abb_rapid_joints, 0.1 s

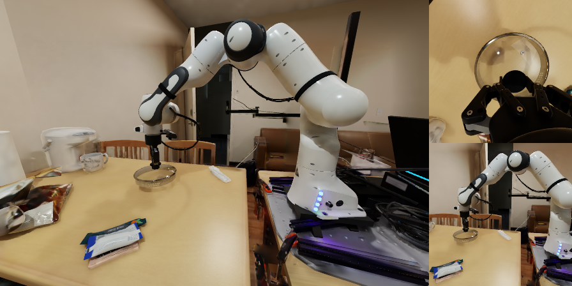R joints -8 40 -2 -95 4 137 -51, 680 -114 102, 2 1 -100, -63 78 -1, 56. Camera 274 512 388, 15 -96 -23, -99 -16 1
MoveAbsJ [-8.2,39.7,-1.9,-95.5,3.8,137.2,-50.8], vmax, fine, tool0;
g_MoveTo 56.2;

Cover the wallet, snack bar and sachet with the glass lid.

MoveAbsJ [-1.0,32.6,-1.7,-101.9,1.9,135.5,-41.7], vmax, fine, tool0;
g_MoveTo 35.6;
